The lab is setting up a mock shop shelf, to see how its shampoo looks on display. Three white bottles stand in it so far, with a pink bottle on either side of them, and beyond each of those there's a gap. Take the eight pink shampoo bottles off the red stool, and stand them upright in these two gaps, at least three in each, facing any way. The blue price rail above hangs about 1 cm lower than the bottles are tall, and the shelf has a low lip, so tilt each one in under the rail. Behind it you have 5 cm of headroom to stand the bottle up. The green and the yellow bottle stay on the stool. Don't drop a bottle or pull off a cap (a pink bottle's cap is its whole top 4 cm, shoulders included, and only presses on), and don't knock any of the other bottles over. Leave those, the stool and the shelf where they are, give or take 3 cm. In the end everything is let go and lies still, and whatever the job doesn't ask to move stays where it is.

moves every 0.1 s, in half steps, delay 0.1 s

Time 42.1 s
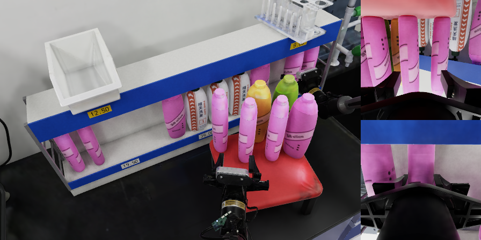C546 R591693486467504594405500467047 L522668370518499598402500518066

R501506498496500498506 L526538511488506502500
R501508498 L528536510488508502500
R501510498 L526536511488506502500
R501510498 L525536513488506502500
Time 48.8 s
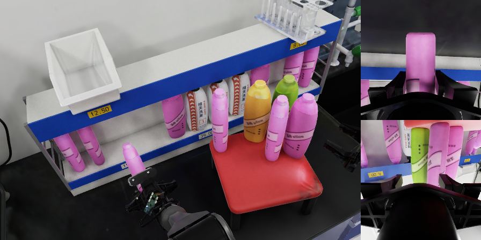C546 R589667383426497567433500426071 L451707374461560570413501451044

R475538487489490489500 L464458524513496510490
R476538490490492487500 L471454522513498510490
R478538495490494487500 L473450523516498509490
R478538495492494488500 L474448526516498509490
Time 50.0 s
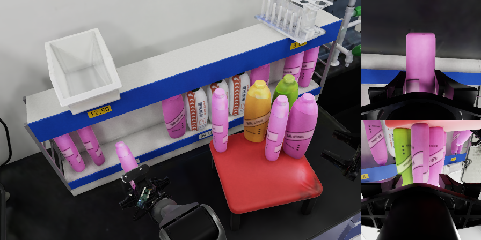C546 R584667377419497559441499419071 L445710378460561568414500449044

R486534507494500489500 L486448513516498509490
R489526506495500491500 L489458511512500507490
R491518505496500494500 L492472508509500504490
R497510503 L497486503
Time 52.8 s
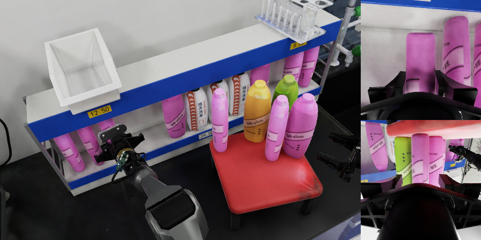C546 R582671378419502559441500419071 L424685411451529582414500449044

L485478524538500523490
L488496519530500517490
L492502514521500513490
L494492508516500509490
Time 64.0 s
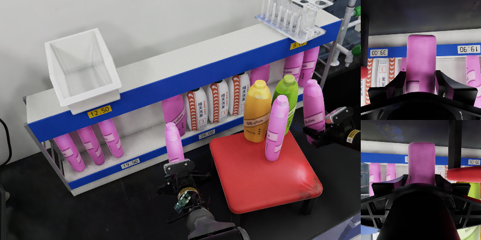C546 R591695418453540578414500448045 L477696381477543587403499475044

R506506577489512495490 L426500514493482495490
R504500573493512497490 L430500516495482496490
R500486556500508500490 L447486517503486497490
R498478551506506502490 L453476519509488499490
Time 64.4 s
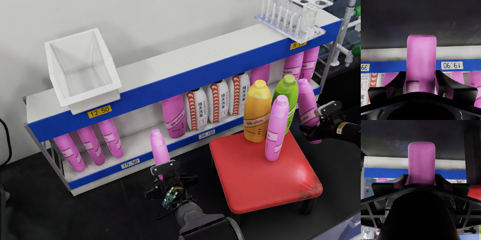C546 R593705428462555574411500454045 L466705380471557577406499466044

R496470550507506503490 L454470522511490500490
R495466552509506504490 L457468525513490501490
R496462546511504505490 L461468525512490503490
R496458540511504505490 L466464523514492504490
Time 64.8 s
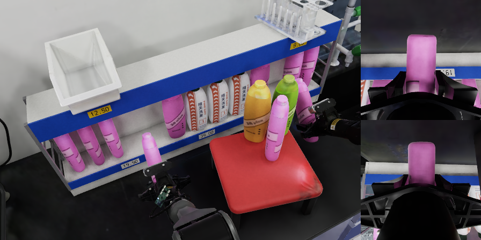C546 R593708433465558573410500456045 L462707381469559575407499462044

R496454535513502505490 L470460524514494504490
R494450534513502505490 L471454527516494504490
R492446534515502506490 L473452528517494505490
R491446535515502506490 L473452528517494505490
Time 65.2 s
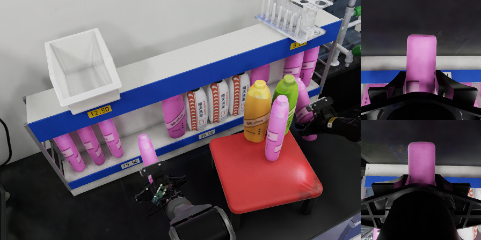C546 R593710436466560573409500458045 L459709382468561573408499461044

R491444535515502506490 L473452528517494505490
R494444530515502506490 L476450525518496503490
R496442524517500507490 L482448523518496503490
R496442520517500507490 L485448520518496503490
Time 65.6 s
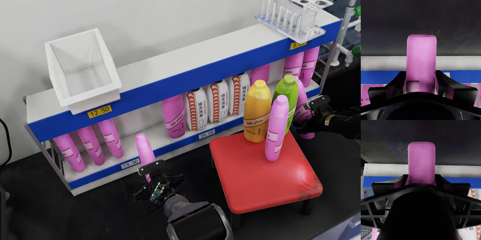C546 R592710438466560573409500458045 L457710383468561572408499460044

R497442518517500507490 L487448521517496505490
R495440517517500507490 L487448521517496505490
R494440519517500507490 L487448521517498505490
R495444517515500506490 L490452518516498504490
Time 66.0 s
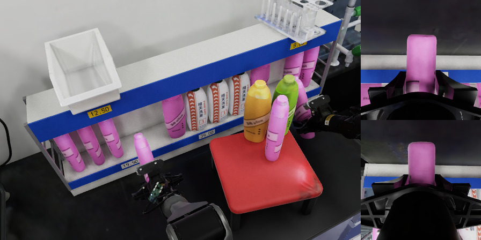C546 R592709439466559573409500458045 L456708384467560573409500459044

R496454514513500505490 L493462512513498505490
R497472507509500504490 L495472507509500504490
R499488502 L497484503
L499494502
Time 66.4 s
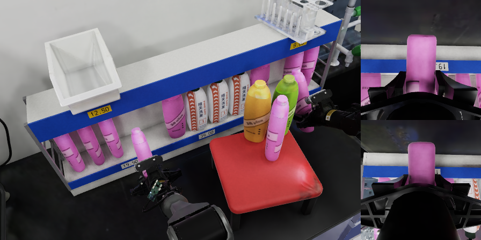C546 R592703441465554576409500458045 L455704385465555576409500458044

hold
hold
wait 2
R490484519 L491482520503498499490
R478468541502500501490 L480464542
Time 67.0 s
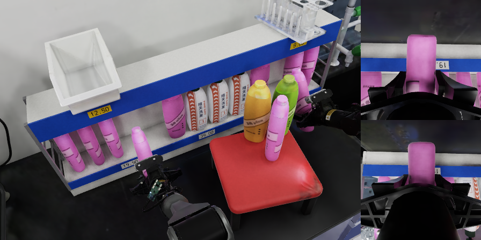C546 R592703441465554577409500458045 L455703386465555576409500459044

R469452557 L474448556504498500490
R464450563503498499490 L473446558505498498490
R469466558 L475462554
R472478555 L475476553
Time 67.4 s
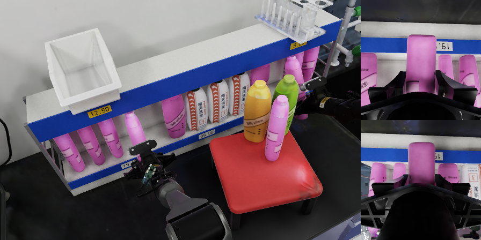C546 R587695450464551578409500458045 L451694395465551578409501458044

R473468554 L475466553
R474456552500500500490 L477460549
R479458543 L481462540
R482460538 L482462536
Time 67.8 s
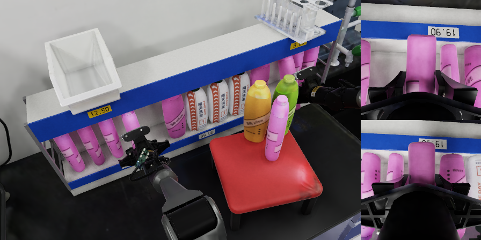C546 R582690459464552578409501457045 L447689405464551578410502457044

R482464536505500504490 L484464532504500502490
R482462536512500507490 L486462533511500505490
R482466536521500511490 L486468533520500509490
R484468539529500514490 L485472535529500514490
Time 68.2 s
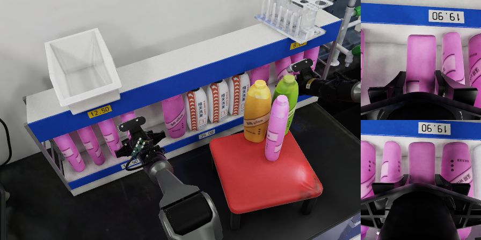C546 R579687465463550579410501457045 L444686411464549579410502457044

R484466539536500518490 L486470533534500517490
R484462539540500519490 L485466530538500518490
R485462535542500520490 L486466527540500519490
R486464533540500519490 L486464527540500517490
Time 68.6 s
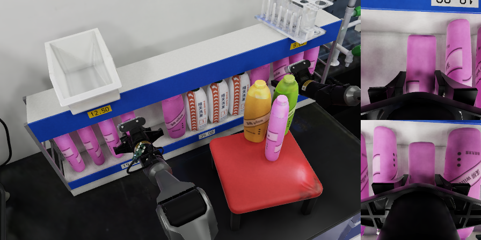C546 R576686471460533585410501457045 L441685417461533586409502458044

R487474531538498518490 L489474526540500517490
R487482531538498518490 L489480526539500516490
R489494526530500515490 L491496520530500515490
R491498520523500512490 L494500515521500511490
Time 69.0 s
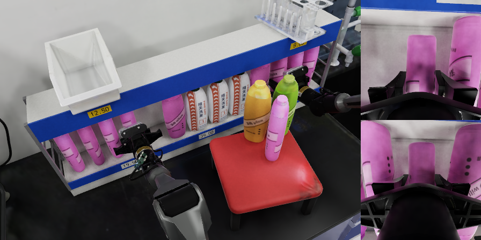C546 R574689476457516589410501457045 L439688422459515590409503458044

R495488513516500509490 L496492509516500509490
R494482508514500508490 L498484506514500508490
R495478507512500507490 L499478502513500505490
R498484506510500507490 L500484500509500504490
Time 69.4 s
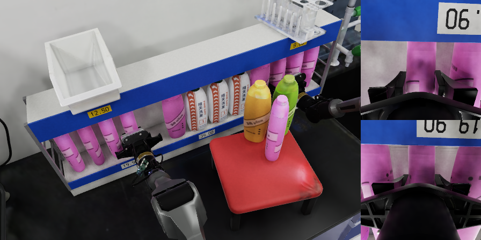C546 R574694478457510590410501456045 L438693424459509591409503458044

R497488503507500505490 L500490500507500503490
R497494503 L500494500
R498498504 L500500500
R499504502 L501504498499500502490
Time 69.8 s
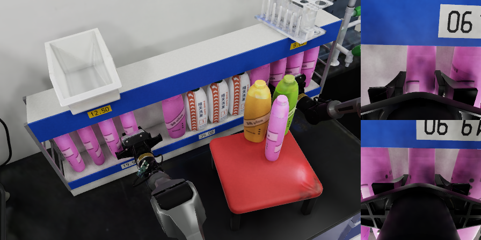C546 R573694478456506590410501456045 L438693424458505591409503458044

R499506502 L501506498
R500506500498500499490 L501508498
R500508500 L501510498
R500508500496500498514 L501510498496500500514
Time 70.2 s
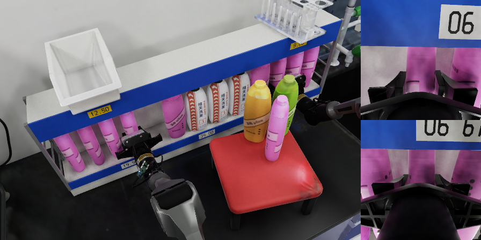C546 R573694478456504590410501456045 L437693424458504591409503458044

R500508500496500498510 L503510499496500500510
R500510500494500498506 L503510497494500498506
R501520498491502496500 L502524494491500496500
R501522498491502496500 L502530494488500497500
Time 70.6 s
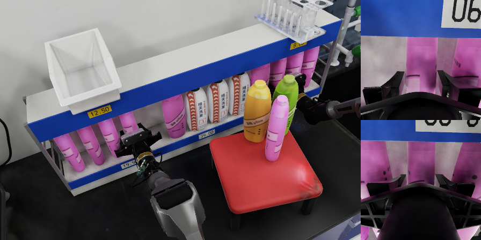C546 R573692479456501590410501456055 L437690425458500591409503458054

R501520498491500496500 L502530494488500497500
R501516498493500497500 L502528494489500495500
R499510497 L502526494489500495500
R499504497 L502518496493500497500
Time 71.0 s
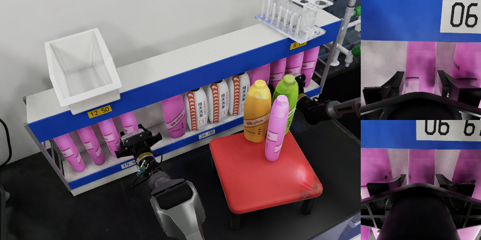C546 R573694479457505590410501456055 L437692424458503591409503458054

L501508498
hold
hold
hold
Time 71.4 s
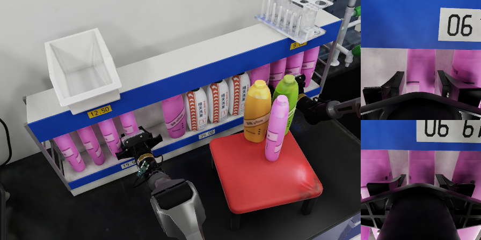C546 R573694479457506590410501456055 L438694424459505591409503458054

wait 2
R508500482 L508502482
R517500466 L518500464
R526496450 L526496444
R530488441 L530488435
R531482437 L534482430
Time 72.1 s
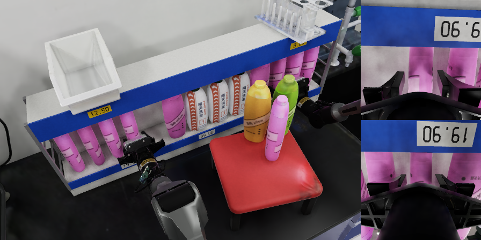C546 R576695472457508590410501456055 L441694417459507591409503458054

R532480435 L539482430
R529482443 L547482435502504501500
R526484448 L559484443502506501500
R518490462 L572486453502510501518
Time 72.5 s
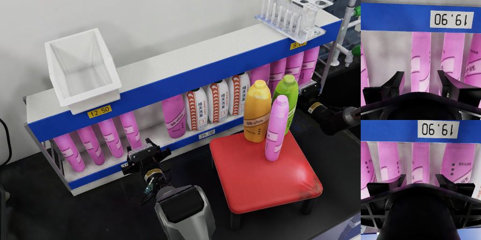C546 R581691462457507590410501456055 L447690405459506591409503459054

R514494473 L580488460502512501518
R508502486 L584490466500514500510
R504506495 L585492469498514499500
R502510501 L586494472498516499500
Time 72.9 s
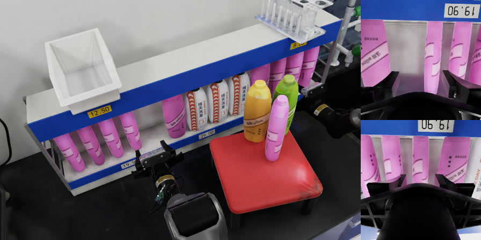C546 R583689457456506590410501456055 L459685397464505593407503464071

R502510501 L585498473498516499500
R502510501 L585500475498518499500
R502510501 L586502476498518499500
R501510503 L586504476496518500500
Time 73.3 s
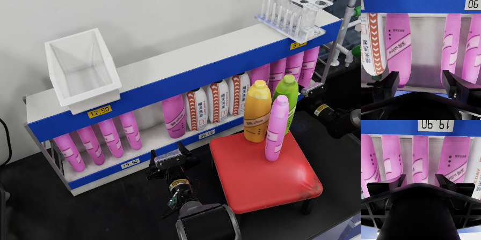C546 R583688457456505590410501456055 L472680392473504596404503473071

R501512503 L587506479496520500500
R501512503 L587510479496520500500
R502510501 L587514480494520499500
R502506501 L588518481492522499500
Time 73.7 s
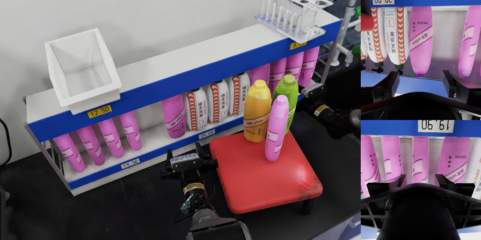C546 R583689457456505590410501456055 L487675387484501599401502484071

L586520482491522501500
L586524482491522501500
L588526483491522501500
L588526483489520500500
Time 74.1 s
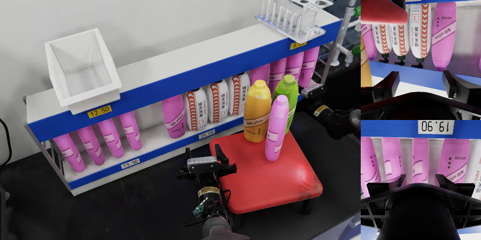C546 R583690457456505590410501456055 L501672382496500600400501496071

L587526485489518500500
L585528484488518502500
L582530485488518502500
L584532486488518502500
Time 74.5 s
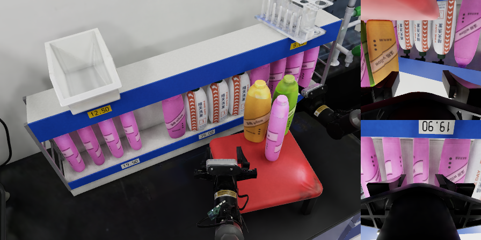C546 R583690457457505590410501457055 L515669378508499600400501508071

L586534487488518502500
L587536489488518502500
L583538490488516503500
L560538497490512504500
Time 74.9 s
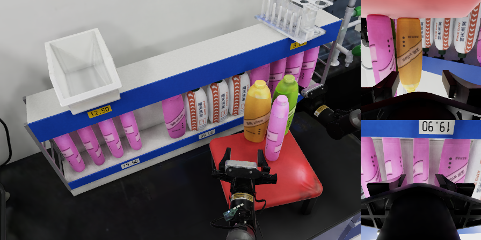C546 R583690457457505590410501457055 L529668374519499598402501519071

L552538500490510504500
L549536502490510504500
L551534502490510504500
L546534504491510505500
